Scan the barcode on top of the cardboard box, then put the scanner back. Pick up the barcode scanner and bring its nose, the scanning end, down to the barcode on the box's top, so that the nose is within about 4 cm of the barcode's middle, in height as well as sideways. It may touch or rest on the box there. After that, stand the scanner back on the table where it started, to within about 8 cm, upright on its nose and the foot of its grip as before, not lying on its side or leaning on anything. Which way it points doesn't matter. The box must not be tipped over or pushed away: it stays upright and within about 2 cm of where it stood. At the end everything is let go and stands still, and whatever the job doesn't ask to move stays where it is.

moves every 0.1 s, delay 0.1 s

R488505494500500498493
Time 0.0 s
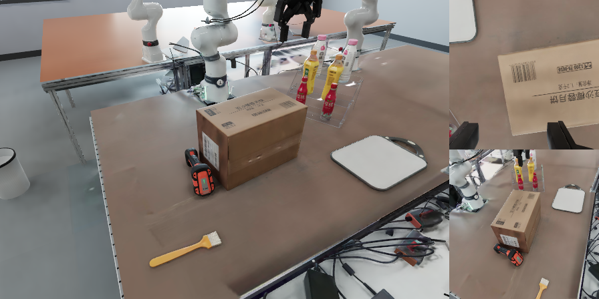C538 R557558461502600504409503459064e503504563

R476510487500500496493
R468514484501501495494
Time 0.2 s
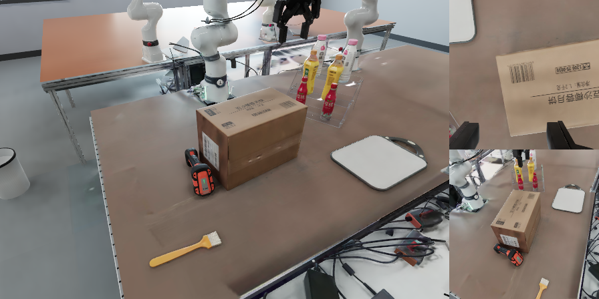C538 R552560458504600504409505460056e502504563

R471513486501501495500
R476512487500500496500
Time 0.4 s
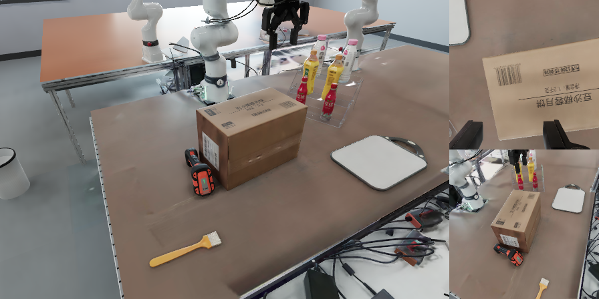C538 R546563455507600505409509461057e500504563

R474513486500500496500
R472513486501500495500
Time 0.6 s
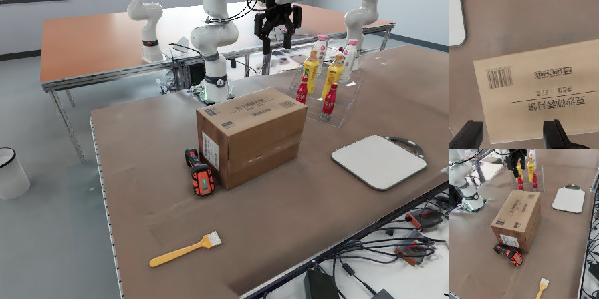C538 R540565452510599504409511461057e499504562

R473512485501500495500
R473513484500500495500
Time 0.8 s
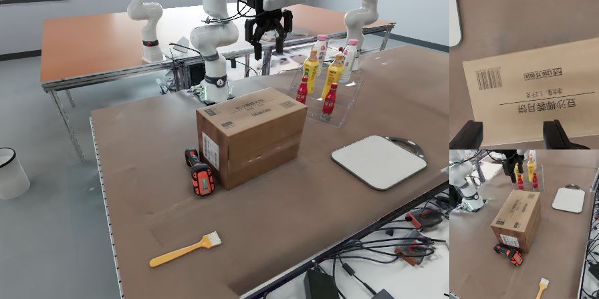C538 R534568449514599505409515461057e498504561

R474514485500501495500
R473514486500501495500
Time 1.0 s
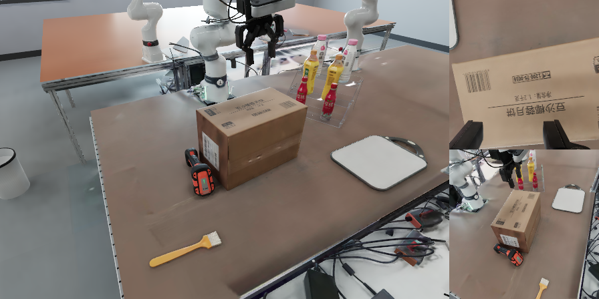C538 R528571446517598505409518462057e497504560

R473513485500500496500
R474513484501500496500
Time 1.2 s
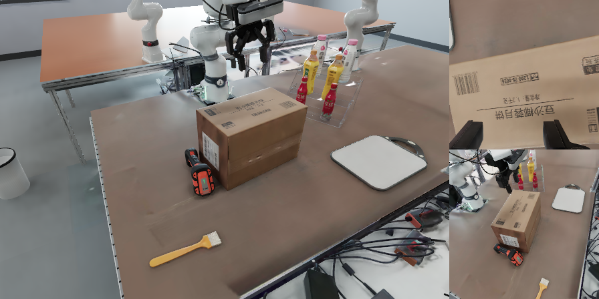C538 R522574443520598505410520462057e496505558

R475513484501500495500
R473513484501500495500
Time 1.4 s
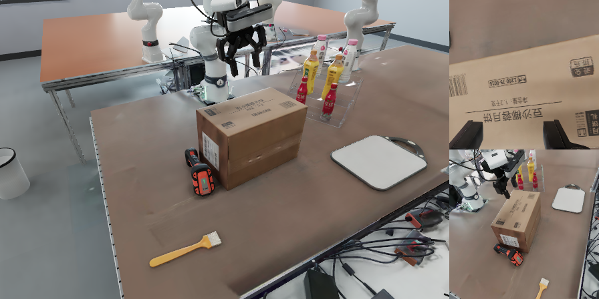C538 R516577439523597506410523462057e495506555

R473513486500500496500
R474513486500500496500
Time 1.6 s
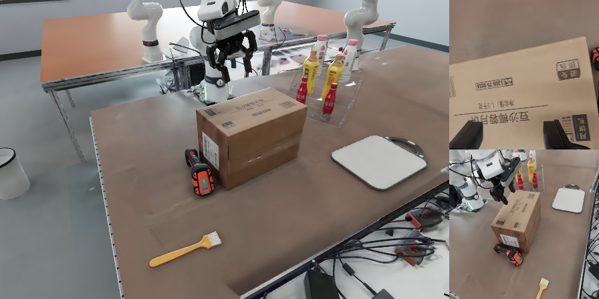C538 R510580437526596506411526463057e495508552

R475514485500501495500
R473515484501501495500
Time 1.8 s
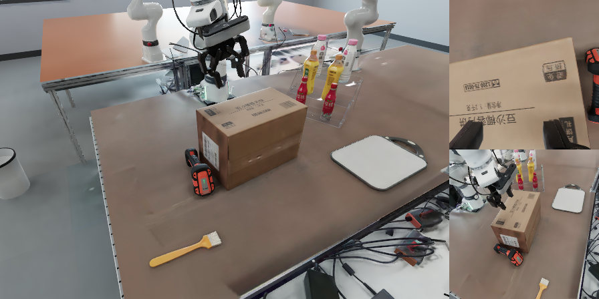C538 R504583434529596506412529463057e494509549

R474515485501500495500
R476515485501500496500
